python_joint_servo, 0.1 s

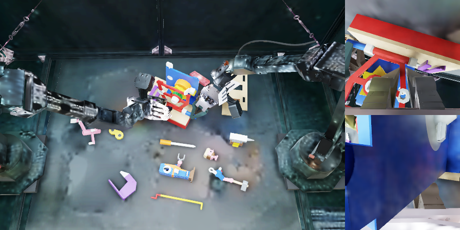R joints -42 15 30 52 50 135, 152 -106 46, -38 48 -79, 73 -38 -57, 22. L joints 9 24 25 -80 -37 30, 196 -4 68, 67 -52 -53, 42 85 -31, 9. Camera -313 -21 961, 45 -1 -89, -1 -100 1
right.servo_j([-0.736, 0.261, 0.525, 0.901, 0.871, 2.353])
right.gripper.move(0.022)
left.servo_j([0.150, 0.412, 0.435, -1.404, -0.647, 0.532])
left.gripper.move(0.009)

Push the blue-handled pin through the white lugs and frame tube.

right.servo_j([-0.732, 0.258, 0.531, 0.890, 0.858, 2.356])
left.servo_j([0.151, 0.411, 0.434, -1.407, -0.646, 0.533])
left.gripper.move(0.000)
